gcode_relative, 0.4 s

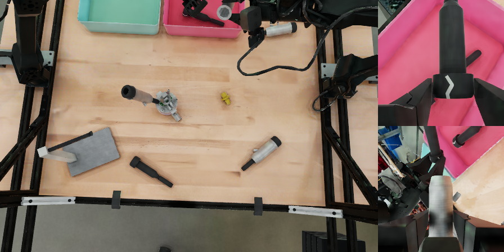R 130 -100 219, 29 81 -51, -62 -24 -75, 30. L 227 -14 124, 24 -48 -84, -82 -57 10, 34. Camera -309 -16 884, 20 0 -98, 4 -100 0

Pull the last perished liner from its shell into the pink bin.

T1 G91 G1 X0.0 Y0.0 Z0.0 A0.0 B0.0 C0.0 S0.0
T2 G91 G1 X31.5 Y0.1 Z-54.8 A7.5 B-3.2 C-12.8 S0.0
